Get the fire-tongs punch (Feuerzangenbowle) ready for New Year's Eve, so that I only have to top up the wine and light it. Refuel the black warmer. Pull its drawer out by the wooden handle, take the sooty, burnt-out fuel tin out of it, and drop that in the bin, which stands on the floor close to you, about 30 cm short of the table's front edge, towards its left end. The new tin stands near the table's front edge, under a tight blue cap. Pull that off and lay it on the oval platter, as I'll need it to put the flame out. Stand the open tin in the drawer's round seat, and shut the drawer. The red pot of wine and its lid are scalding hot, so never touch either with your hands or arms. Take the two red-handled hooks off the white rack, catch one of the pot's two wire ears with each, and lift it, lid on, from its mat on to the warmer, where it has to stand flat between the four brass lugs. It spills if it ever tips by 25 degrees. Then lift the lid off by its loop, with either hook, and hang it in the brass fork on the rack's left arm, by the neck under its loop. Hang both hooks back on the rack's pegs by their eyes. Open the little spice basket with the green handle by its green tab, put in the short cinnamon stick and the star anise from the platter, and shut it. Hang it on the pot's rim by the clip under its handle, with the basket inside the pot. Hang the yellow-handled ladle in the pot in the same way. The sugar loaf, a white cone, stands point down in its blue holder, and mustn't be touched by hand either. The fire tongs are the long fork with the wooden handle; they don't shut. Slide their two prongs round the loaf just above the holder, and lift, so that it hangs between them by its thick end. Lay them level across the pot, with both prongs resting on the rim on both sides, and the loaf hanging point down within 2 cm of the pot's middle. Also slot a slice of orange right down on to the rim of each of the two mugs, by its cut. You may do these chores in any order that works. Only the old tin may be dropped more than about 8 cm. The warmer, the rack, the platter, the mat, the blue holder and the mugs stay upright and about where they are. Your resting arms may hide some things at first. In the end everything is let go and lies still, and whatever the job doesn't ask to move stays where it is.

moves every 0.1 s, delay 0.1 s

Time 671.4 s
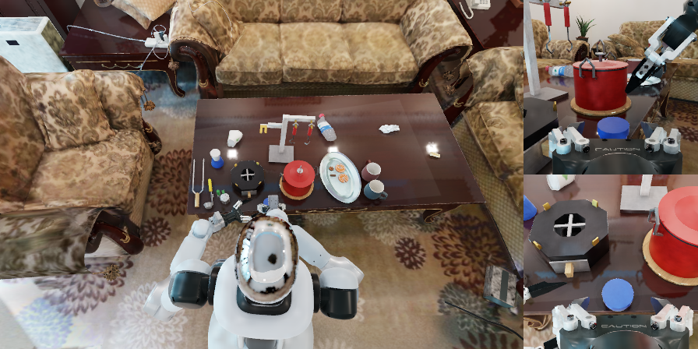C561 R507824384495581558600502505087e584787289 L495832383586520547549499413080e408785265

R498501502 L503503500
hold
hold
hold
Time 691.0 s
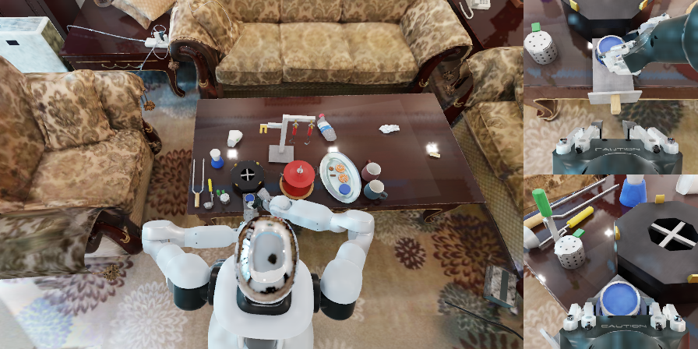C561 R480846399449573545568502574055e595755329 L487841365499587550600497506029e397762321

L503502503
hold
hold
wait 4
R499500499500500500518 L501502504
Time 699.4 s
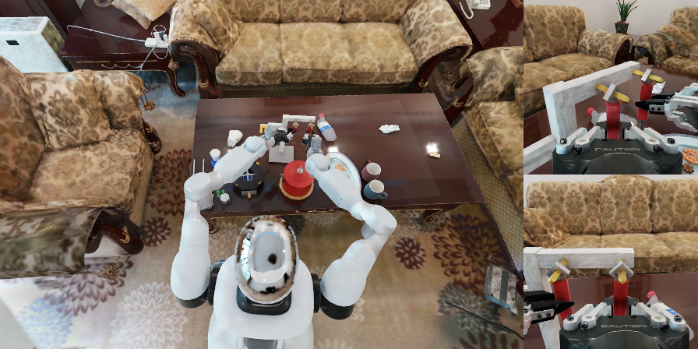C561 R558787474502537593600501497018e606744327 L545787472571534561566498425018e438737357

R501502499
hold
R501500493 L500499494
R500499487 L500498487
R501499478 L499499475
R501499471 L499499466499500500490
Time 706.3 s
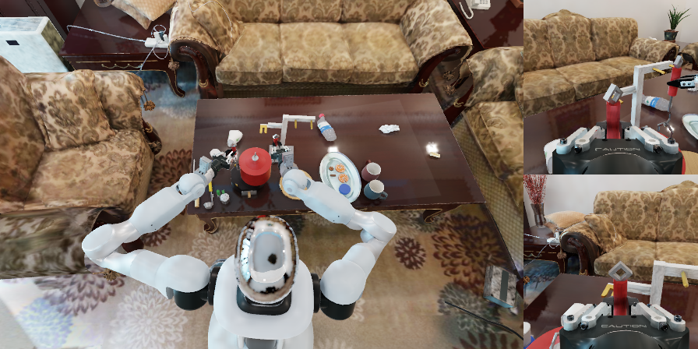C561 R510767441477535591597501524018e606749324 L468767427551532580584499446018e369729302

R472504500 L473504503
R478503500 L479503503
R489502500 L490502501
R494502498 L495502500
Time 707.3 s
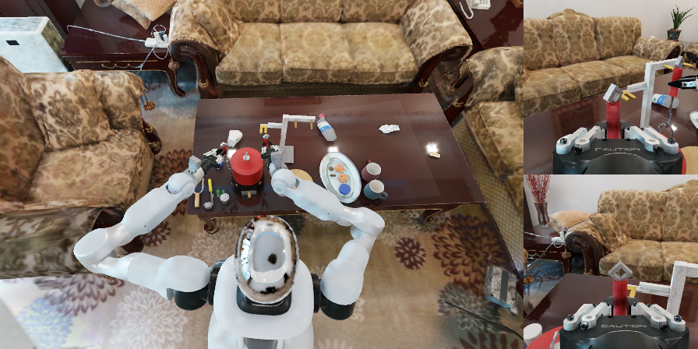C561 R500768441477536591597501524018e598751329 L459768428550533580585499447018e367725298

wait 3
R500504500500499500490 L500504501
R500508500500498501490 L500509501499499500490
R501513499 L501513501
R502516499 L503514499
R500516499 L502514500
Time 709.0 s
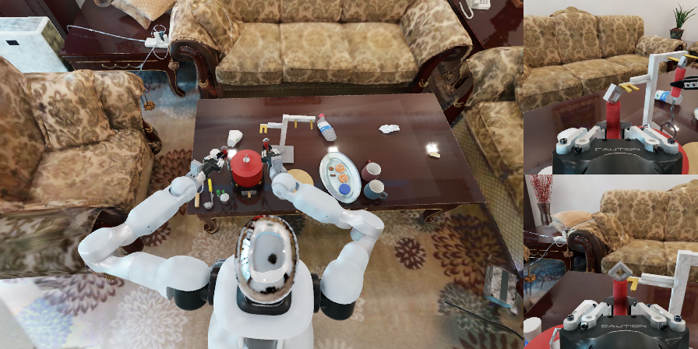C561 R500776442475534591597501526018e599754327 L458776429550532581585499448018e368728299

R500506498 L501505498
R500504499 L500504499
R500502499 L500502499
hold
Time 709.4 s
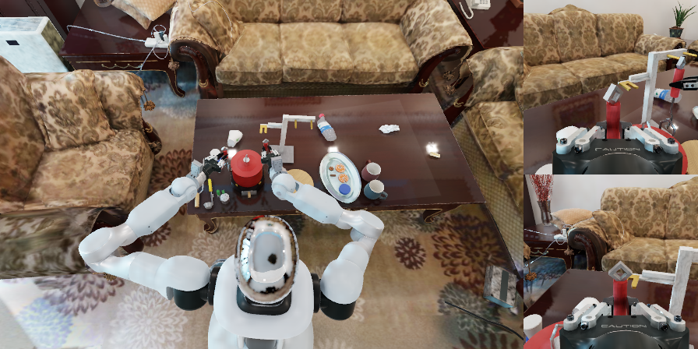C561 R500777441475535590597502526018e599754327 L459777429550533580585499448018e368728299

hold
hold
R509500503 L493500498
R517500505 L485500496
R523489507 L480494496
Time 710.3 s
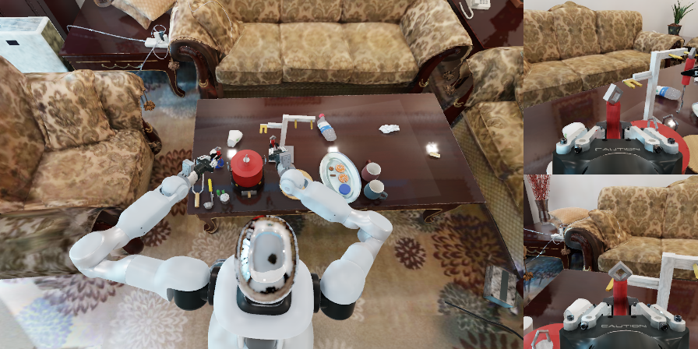C561 R508771443475536590596502526018e604750325 L452772427551535578584498446018e366724295

R502488502 L527487511501513499490
R502497501 L531497514500515500490
R501497501 L529495516501515500490
R501497501 L529497516500514500490
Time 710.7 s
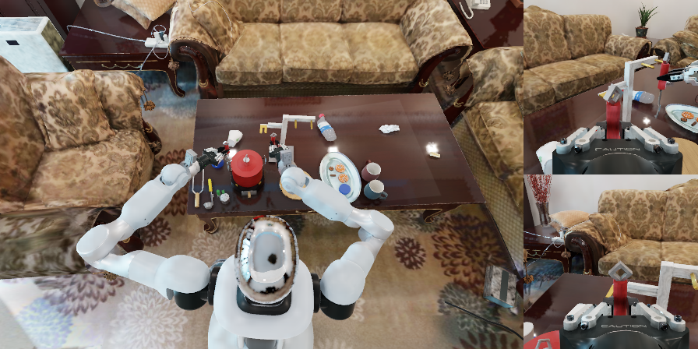C561 R508768443475536590596502526018e605749325 L463767429566534567571498430018e369727303

R501497501 L529498516500514500490e519520532
R501497501 L522498513500511499490e517517526
R501498501 L514497511500507499490
L504498507501503500490
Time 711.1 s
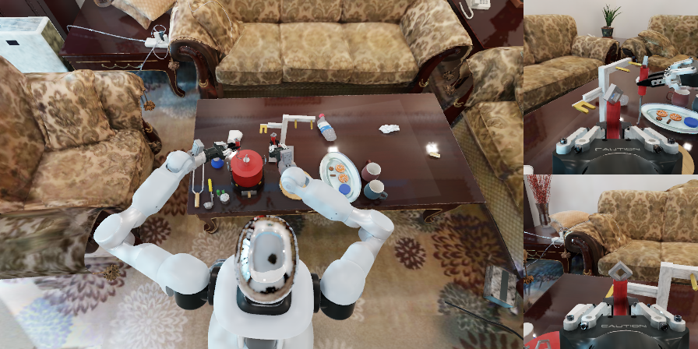C561 R508767443475535590596502526018e605749325 L474767433578534553557498418018e375733313

L501498504
hold
hold
hold
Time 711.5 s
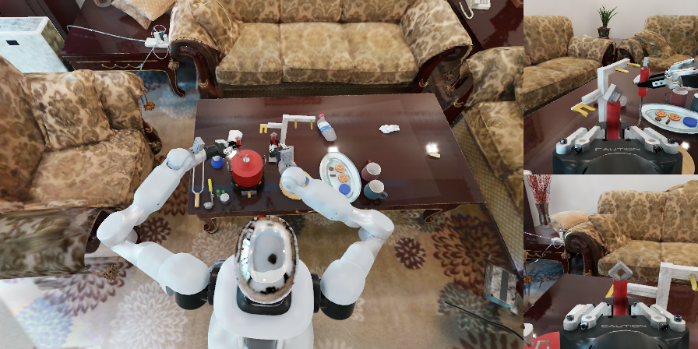C561 R508767443475535590596502526018e605749326 L475766435579533552556498417018e376734315

hold
L507500500
L513501500500501501490
L519501497
L519499497
L513494497
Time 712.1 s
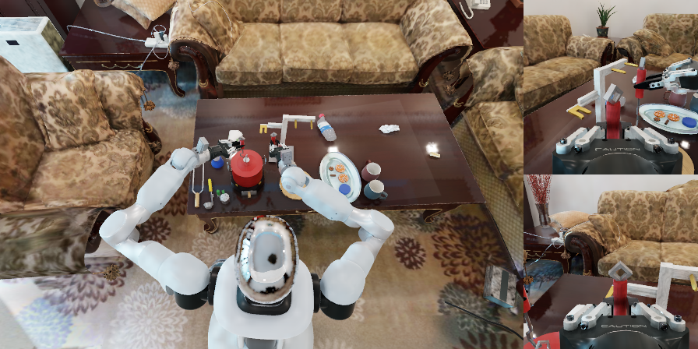C561 R508767443475535590596502526018e605749326 L479767435579534552555499417018e377734317

L507490497
L502484500
L500481500
L499473501
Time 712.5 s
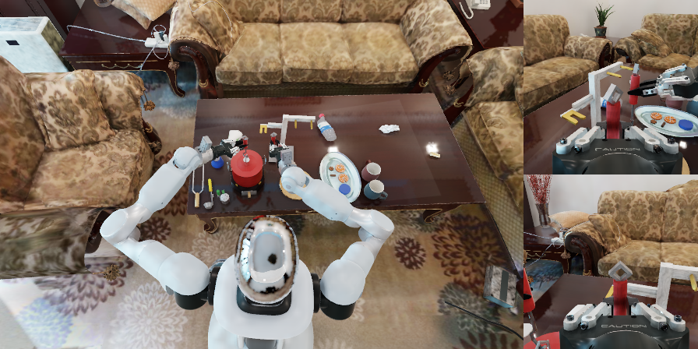C561 R508767443475535590596502526018e605749326 L483763433579534551555499416018e378734318

L500467500
L500468501
L500477500
L499489500
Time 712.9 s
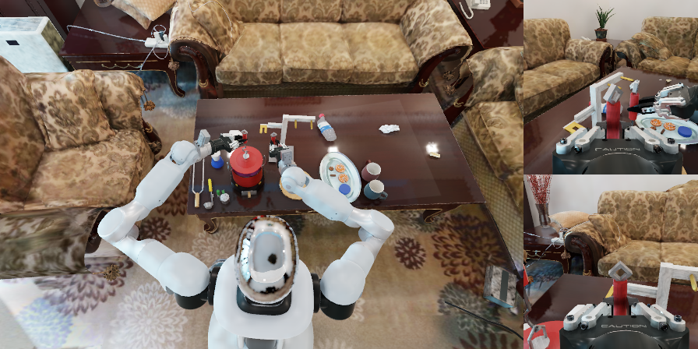C561 R508767443475535590596502526018e605749326 L483753434579534551555499416018e377731319

L500492500
L499496500
L499496500
L499496501
L500496501
L500497500
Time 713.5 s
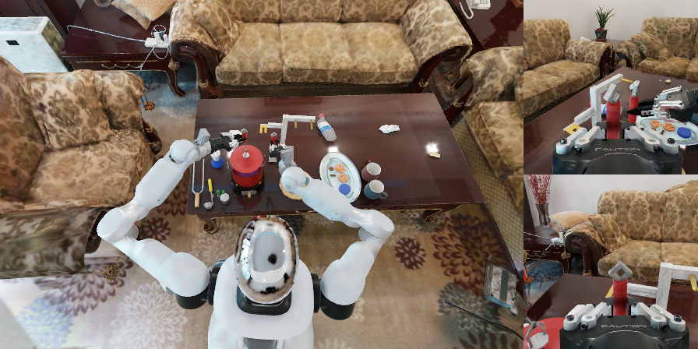C561 R508767443475535590596502526018e605749326 L483752433579534551555499416018e377731319

hold
hold
hold
hold
R508503503500502500490 L506499507500498500490
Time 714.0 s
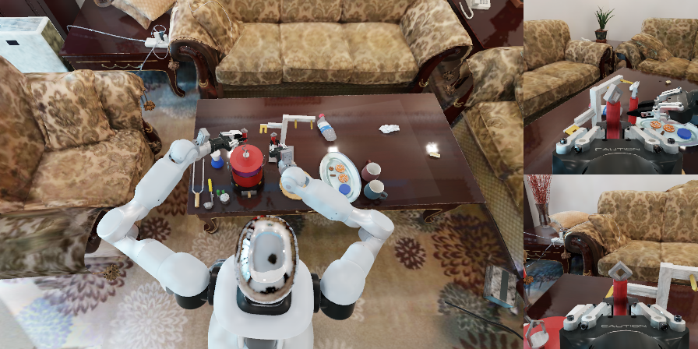C561 R508767444475535590597502526018e605749325 L483751433579534551555499416018e378731319

R517507505500503500490 L513498514500497500490
R537516511499506500490 L526497525500495499490
R552523515499508500490 L532498534500492499490
R562526518499510500490 L538502535499493499490
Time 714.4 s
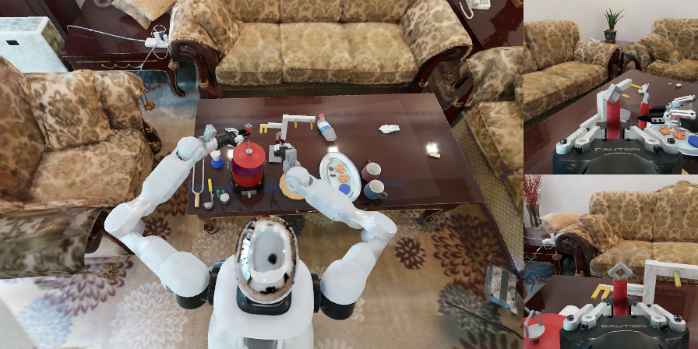C561 R518770447480535592598502521018e607749323 L489750441575534557561499421018e383733325

R563528517499510500490 L538505534500494500490e532503534
R563528517499510499490e507510483 L526508532500496500490e527497528
R563529517499511499490e504512485 L516508529
R554527519499509501490 L504506530
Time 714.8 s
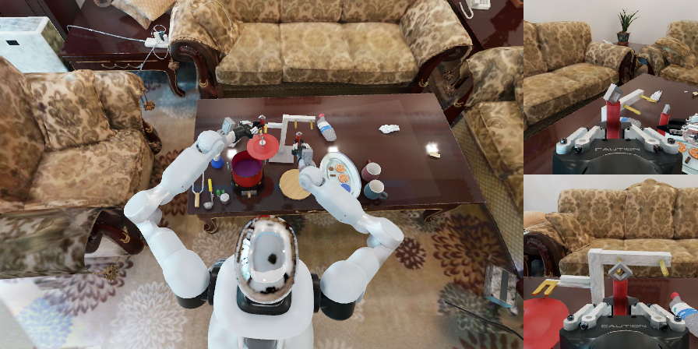C561 R543779455493535594600502507018e612750317 L503752454571533562566498425018e394734337

R546522520499507500490 L501502529
R527512519499505500490 L499502524
R509505517 L499502519
R496499510 L500503510
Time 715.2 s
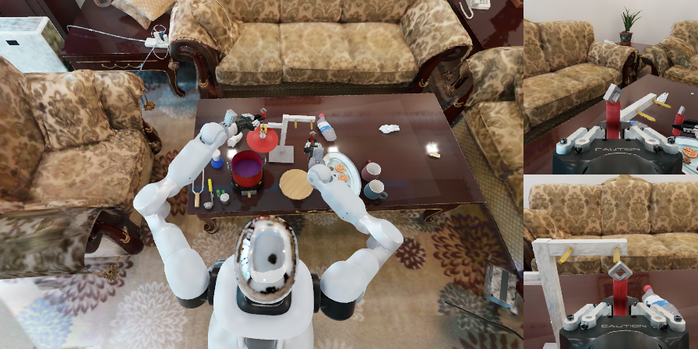C561 R559786461502536593600501498018e612751316 L504752464571533562566498425018e401733343

R498500503 L500502504e501494503
R498501500 Le499495501
R498501500
R498501500
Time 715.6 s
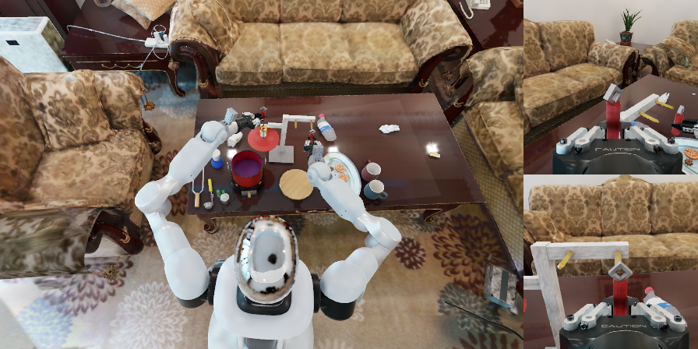C561 R559786464501536593600502498018e610751318 L504752466571533562566498425018e402732344

hold
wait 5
R500500503 L500500503
R500500506501499499490 L500500506
R500499505 L502499505
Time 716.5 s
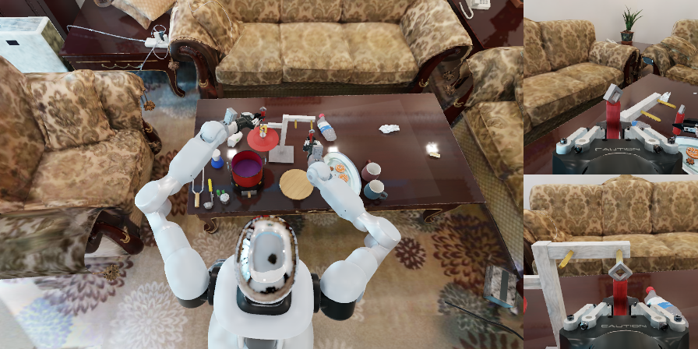C561 R558786465501535594600502498018e610752318 L503753467571534562567498425018e402732345

R501500505 L502498505500499500490
R500500506 L502499506
R501499506 L502499505e503491504
R501500506 L502499505e503490505
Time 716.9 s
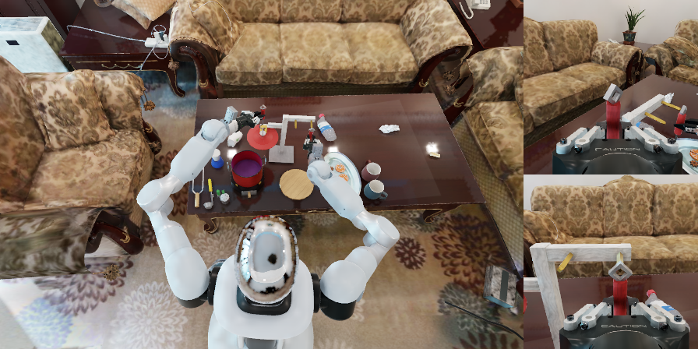C561 R559786467501535594600502499018e609751319 L503753469570534563567498426018e404731346

R500500507 L500500506
R500500505 L501501505
R500500505 L502499506
R500500507 L502498507
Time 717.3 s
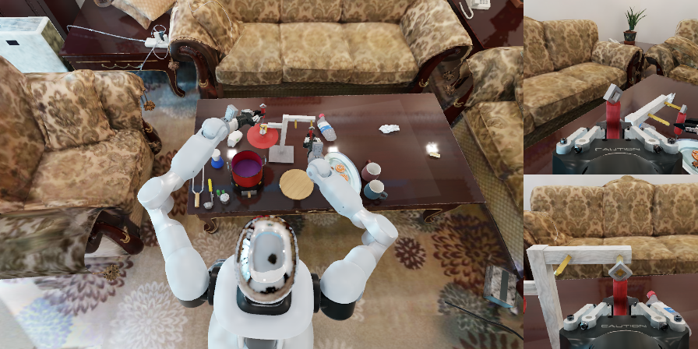C561 R559786469501535594600502499018e608751321 L503753471570534563567498426018e405729347

R500500506 L502499506
R501500505 L502500505
R501500506 L502499506
R500500505 L502498506
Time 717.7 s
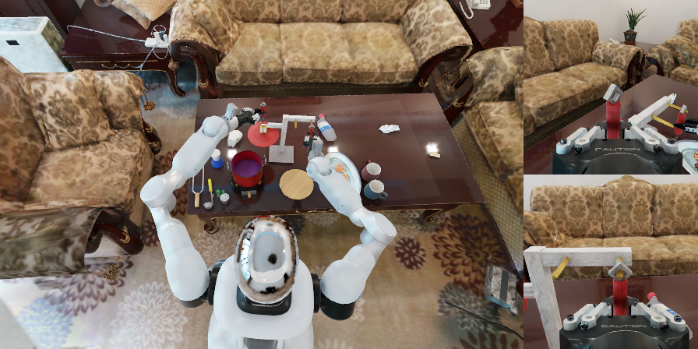C561 R559786471501535594600502499018e607751322 L504753474570534563567498426018e407728349

R500499503 L502499506
L502500506e506492505
L502499505e505492504
L501501505
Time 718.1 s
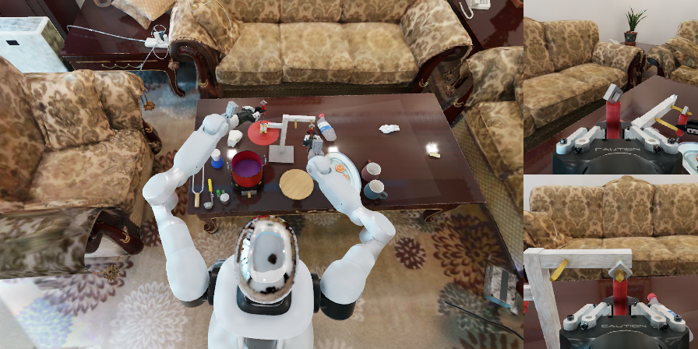C561 R559786472501535594600502499018e606751323 L504753476570534563567498426018e409727350

L502502505
L502504504
L502505502
L502506500
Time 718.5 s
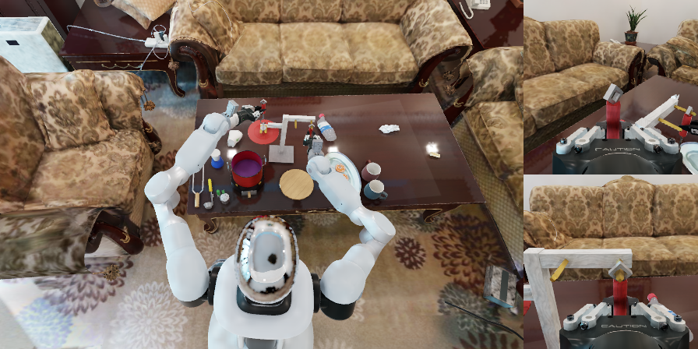C561 R559786472501535594600501499018e606751323 L504754478570534563567498426018e411726351

L502507499
L501508499
L501509498
L502509498
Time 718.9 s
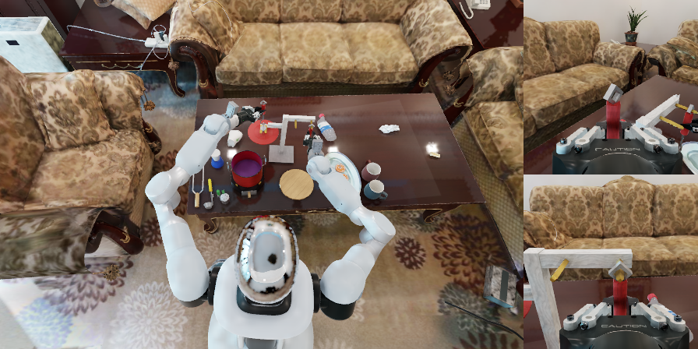C561 R559786472501535594600501499018e606751323 L504756479570533563567498426018e411727351

L502509499
L502507499
L502505499
L502502499
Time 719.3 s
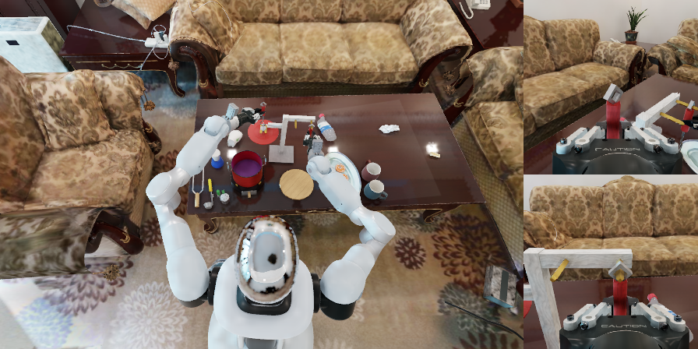C561 R559786472501535594600501499018e606751323 L504758478570533563567498426018e411728351

L502502499
L502502499
L502502499
L501502499
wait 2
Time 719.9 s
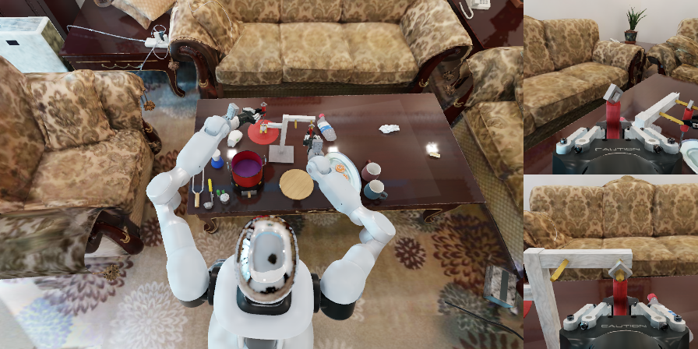C561 R559786472501535594600501499018e606751323 L504758478570533563567498426018e411728351

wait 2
R500500500500500500523 L493500500
R500500500500500500523 L485500500
R500500500500500500520 L478502494
R500501499500500500506 L477503487
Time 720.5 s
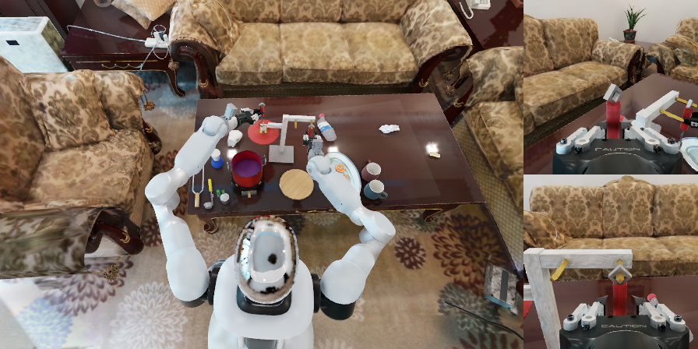C561 R559786473501535594600501499037e606751323 L501759478570534563567498426018e409728349

R500499494 L486509463
R500496488 L493511443
R501493477 L509516441
R501490470 L521514450e481518476
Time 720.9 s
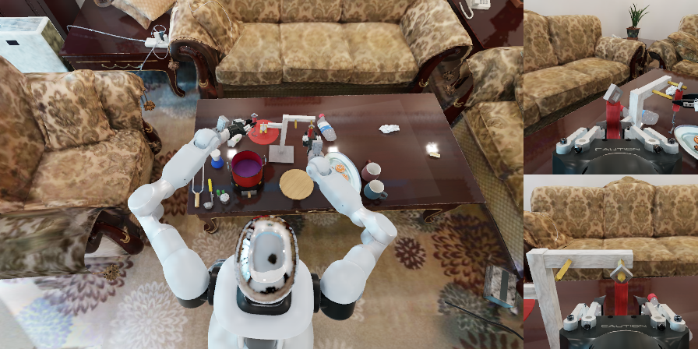C561 R558784469501535594600501499039e608751321 L493764463569534564569498427018e396732340

R500492475 L540516471e505522496
R499495483 L551520488
R501498491 L563520499
R502500497 L563524505
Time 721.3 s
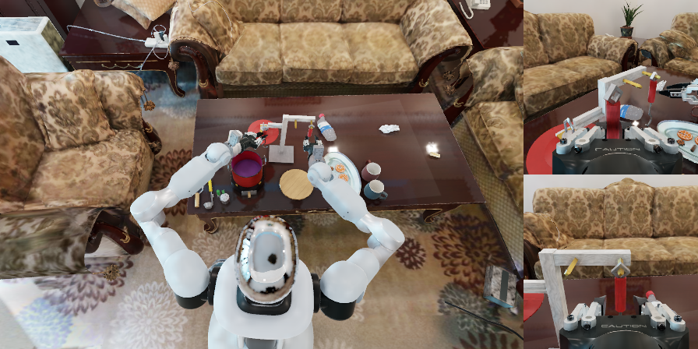C561 R558781461500535594600501499039e612750316 L510772453570534563567499426018e398739338

R503501499 L562526508
R503501499 L562526508500501500490e553524517
R503501499 L553524511e551521514
R502501499 L544520515
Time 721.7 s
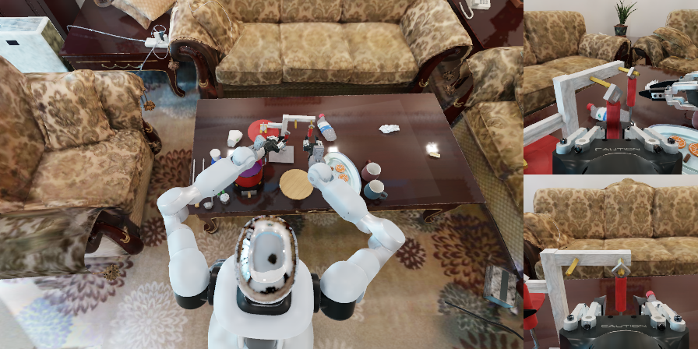C561 R558781461500535594600501499039e613750316 L536783455571534562566499425018e417747346

L521508519
L506503519
L495500515
L498500506
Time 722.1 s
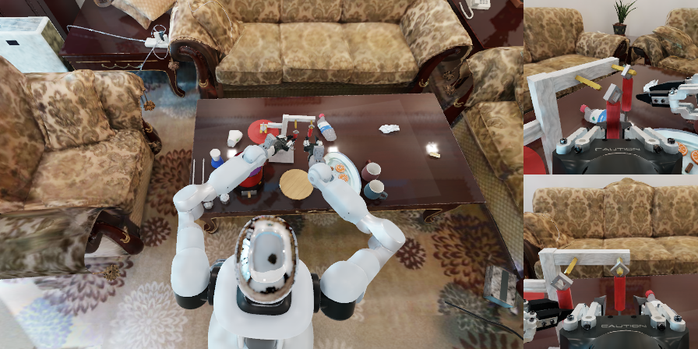C561 R558781461501535594600501499039e613750316 L544786461571534562566498425018e429749350

hold
hold
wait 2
L501498503
L502498506501500500490
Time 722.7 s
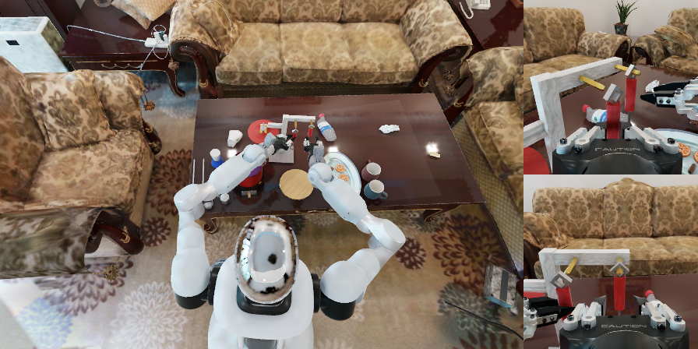C561 R558781461501535594600501499039e613750316 L544787461571534562566498425018e430748350

L501498506
L500500506
L500500507501500499490
L500499506
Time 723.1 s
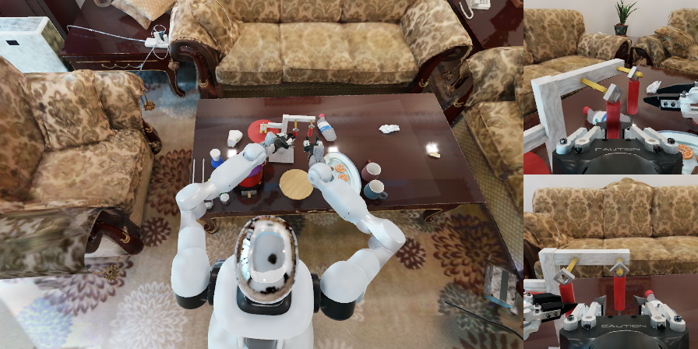C561 R558781461501535594600501499039e613750316 L545786464571533562566499425018e432748351

L499501507
L500500508
L500499507
L499500507
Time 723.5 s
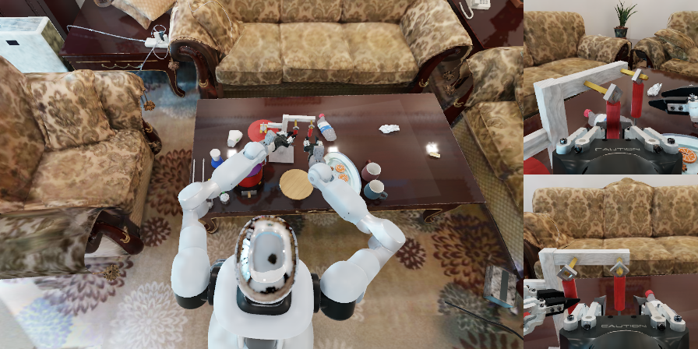C561 R558781461501535594600501499039e613750316 L545786466571532562566499425018e434747352

L499500507
L499499507
L499500507
L500500508
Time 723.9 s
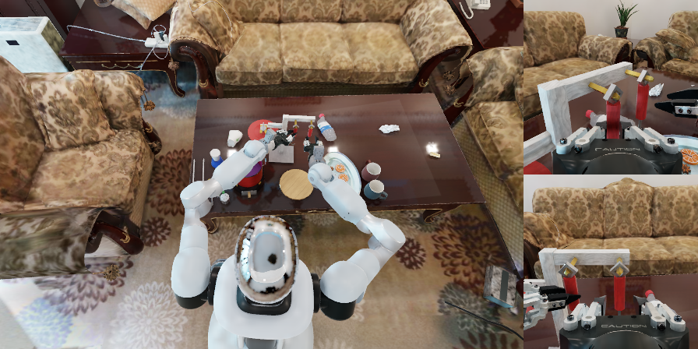C561 R558781461501535594600501499039e613750316 L545786469571532562566499425018e436746352

L500500506
L499499503
Le498495502
Le498495502
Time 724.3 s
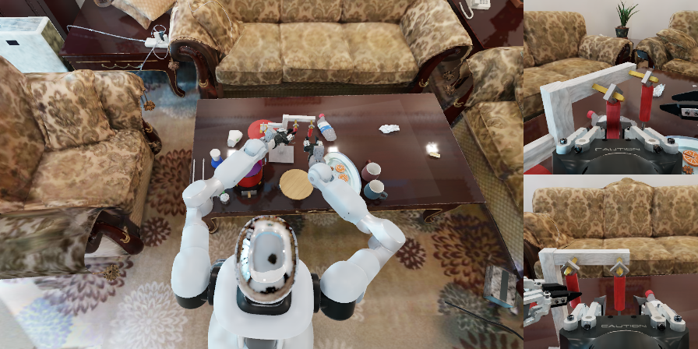C561 R558781461501535594600501499039e613750316 L545786470571532563566499425018e438746353

L498500501
L498500501
hold
hold
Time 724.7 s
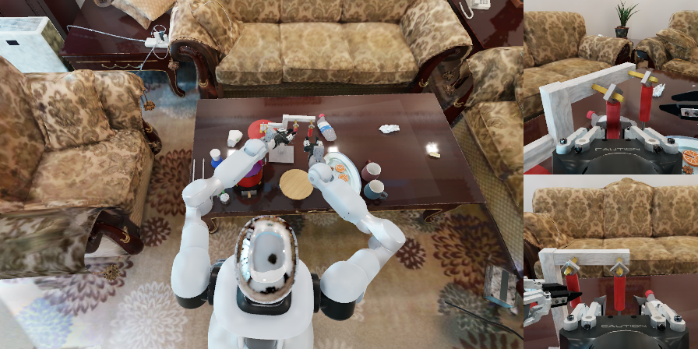C561 R558781461501535594600501499039e613750316 L545786470571532563566499425018e438745353

hold
hold
hold
R502504490498500500500 L500500500500500500523
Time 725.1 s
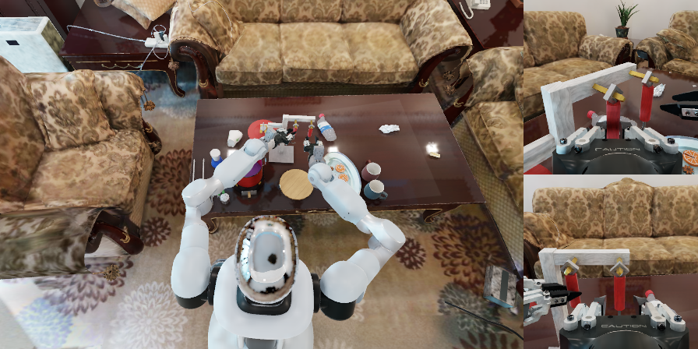C561 R558781461501535594600501499039e613750315 L545786470571532563566499425018e437744353

R505508480495500500500 L500500500500500500523
R509515460491500500500 L500500500500500500519
R511519445487501500500 L500500500500500500506
R511522436485500500500 L494497494
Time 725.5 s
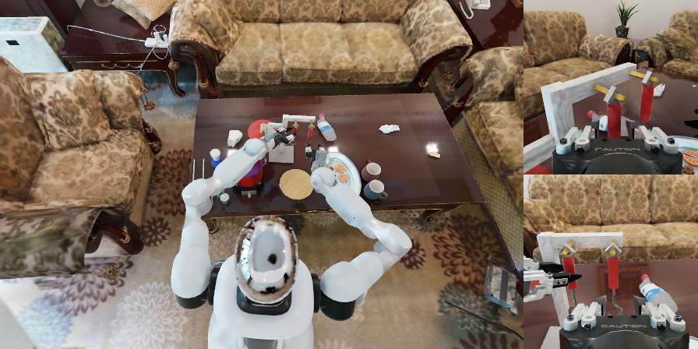C561 R561787449502545589600502497039e618749309 L545786470571532563566499425039e436744353

R510520436486499501500 L488494488
R513521435486500500500e522489464 L477493477499499500500
R513522434485500500500e520487465 L471491468499498500500
R511522434485500500500 L464496460498493501500
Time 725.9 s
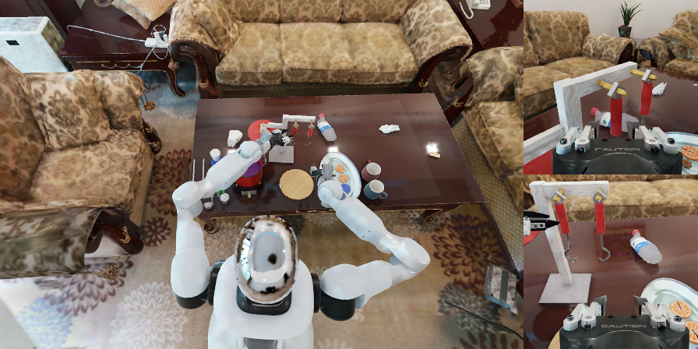C561 R566796422501563577600502496039e627744296 L537784465569533564568499427039e426746350

R514522435486500500500 L463502455497489501500
R511520441487500500500 L465507450496488500500
R512519447488500499500 L462507451496487500500
R507512464492500500500 L461507451497487500500
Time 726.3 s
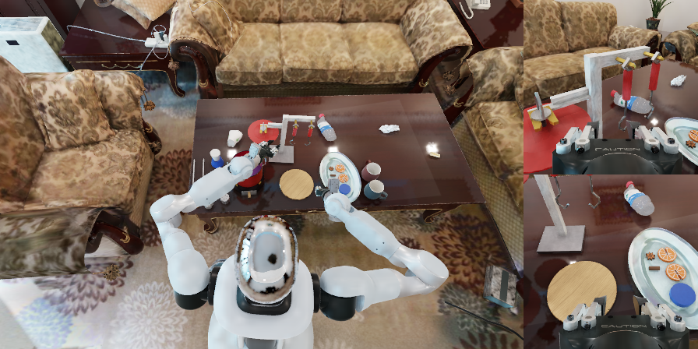C561 R571805396501578563600502495039e634736284 L518787449556537574581497441039e407751338

R505508477495500500500 L460507451497487500500e471517462
R502504490 L460508452496486500500e476516462
R501502496e502492501 L459507454496486501500
R499501499e502492503 L459507455497486501500
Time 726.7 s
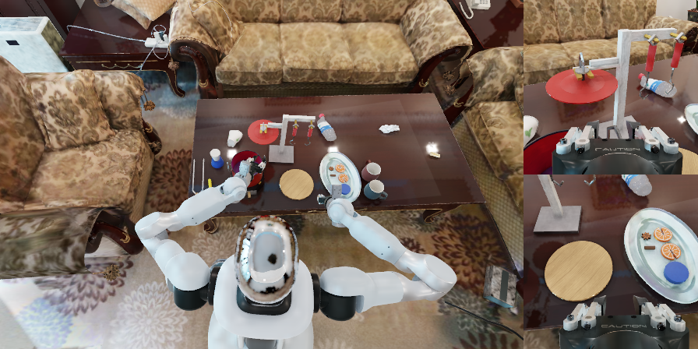C561 R573808388501581558600502495039e636732280 L499792431537543582592496460039e395757323

L458509456497485500500
R499498501 L459515457497485500500
L458518459498484500500e489511465
L457523461499483500500e493513465
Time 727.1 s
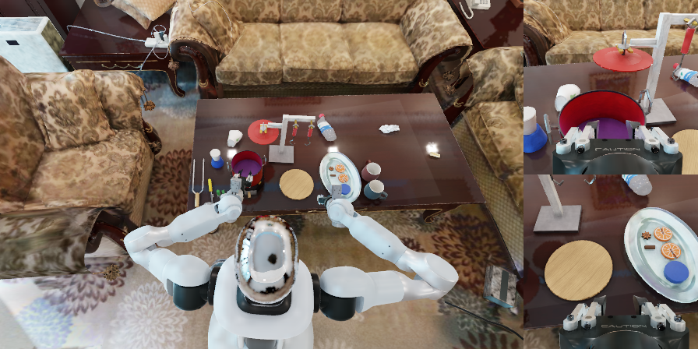C561 R573808388501581558600502495039e636730280 L480798415517546587598496483039e387758310

L456525463499483500500
L455526464499482501500
L455527464500482501500
Re501493504 L463526467499485501500e501512470
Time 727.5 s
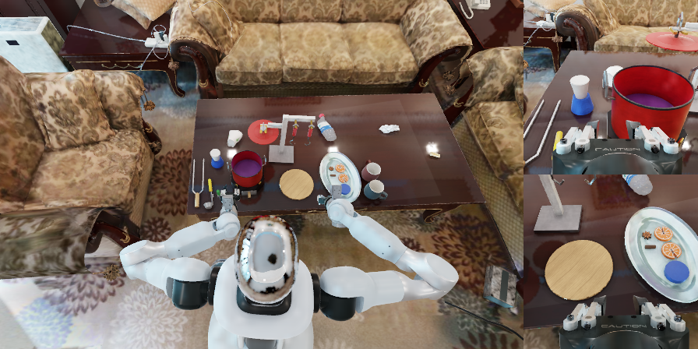C561 R573808388501582558600502495039e636730280 L461807401493547588599497510039e384762298

Re501493504 L466523472499487501500e502512470
L477513483500490500500
L484509490500494500500
L494503496
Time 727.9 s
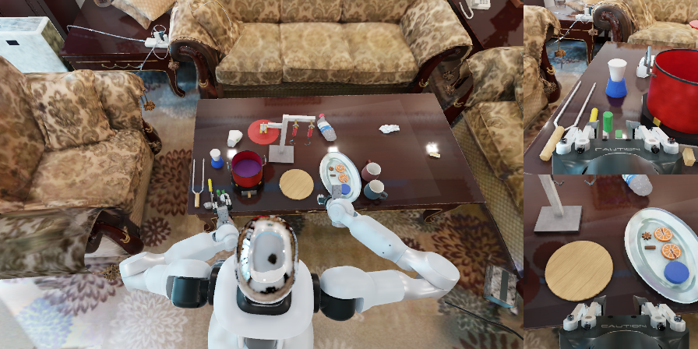C561 R573808388501581558600502495039e637728281 L449815391478547585597498526039e384766289

L497502499e502503494
Le502504495
hold
hold
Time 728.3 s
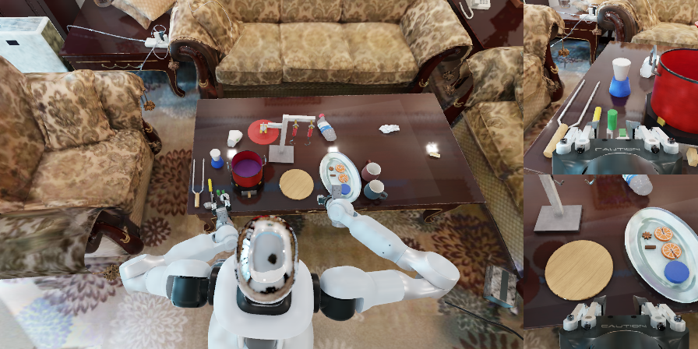C561 R572808388501581558600502495039e637728281 L448816391477547585596498527039e385766287

hold
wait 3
L497510510
L494520520
L489521523
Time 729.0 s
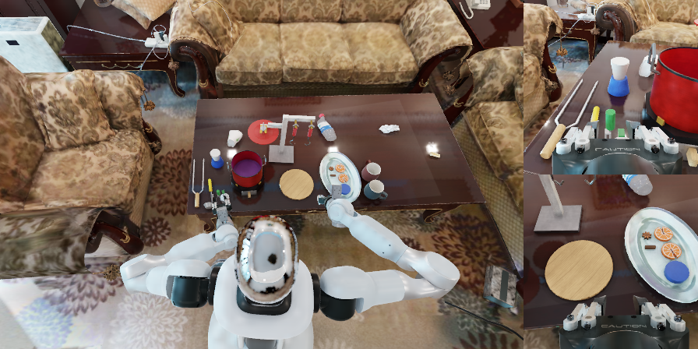C561 R573808388501581558600502495039e637728281 L448818393478547585596498527039e385767287

L490518522e507507499
L492512518e507508497
L494508512
L496504506500500500460
